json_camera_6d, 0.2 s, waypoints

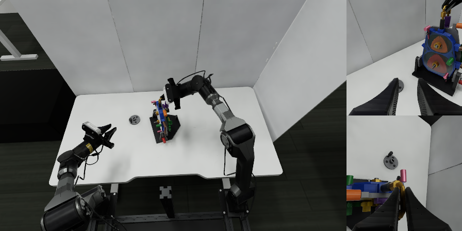R -48 -84 895, -73 21 65, -24 -97 4, 6. L -281 58 852, 48 -51 72, 84 50 -21, 23. Camera 970, -2 -56 -83
{"right": {"position": [-0.048, -0.084, 0.895], "rotation": [-0.642, 0.123, -0.757, -0.237, -0.971, 0.043], "gripper": 0.006}, "left": {"position": [-0.281, 0.058, 0.852], "rotation": [0.249, -0.703, -0.666, 0.841, 0.498, -0.211], "gripper": 0.023}}

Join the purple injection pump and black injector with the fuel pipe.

{"right": {"position": [-0.048, -0.078, 0.904], "rotation": [-0.640, 0.126, -0.758, -0.242, -0.969, 0.043], "gripper": 0.000}, "left": {"position": [-0.281, 0.058, 0.852], "rotation": [0.246, -0.705, -0.665, 0.848, 0.488, -0.204], "gripper": 0.023}}
